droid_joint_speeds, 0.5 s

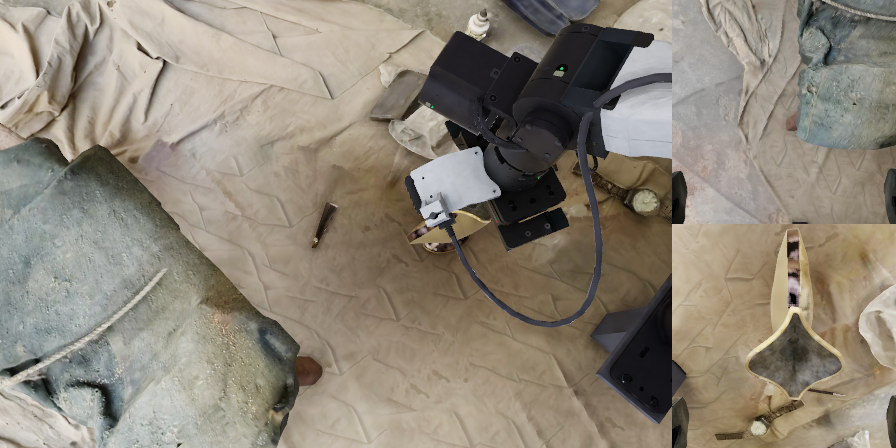R joints 9 92 61 -61 0 -55, 262 -210 258, -3 0 -100, 89 -45 -2, 98. L joints 14 77 98 -84 6 11, 274 301 494, 46 1 -89, 3 -100 0, 98. Camera 268 41 888, 15 -17 -97, -75 -66 0

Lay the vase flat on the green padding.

[0.00, 0.23, -0.30, 0.52, 0.00, 0.01, 0.11, 0.00, 0.00, 0.00, 0.00, 0.00, 0.00, 0.00]
